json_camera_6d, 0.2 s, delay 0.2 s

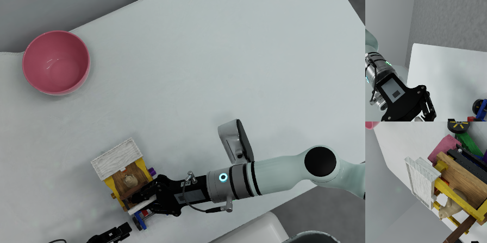R -77 147 798, -92 23 30, 37 74 56, 14. L -110 205 805, 80 -40 45, -22 50 84, 23. Camera 949, 0 -23 -97
{"right": {"position": [-0.077, 0.147, 0.798], "rotation": [0.097, -0.626, 0.774, 0.371, 0.744, 0.555], "gripper": 0.014}, "left": {"position": [-0.110, 0.205, 0.805], "rotation": [0.559, 0.769, -0.310, -0.225, 0.501, 0.836], "gripper": 0.023}}

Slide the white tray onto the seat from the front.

{"right": {"position": [-0.106, 0.104, 0.808], "rotation": [0.095, -0.623, 0.777, 0.368, 0.747, 0.554], "gripper": 0.014}, "left": {"position": [-0.110, 0.205, 0.805], "rotation": [0.560, 0.768, -0.310, -0.225, 0.501, 0.836], "gripper": 0.024}}
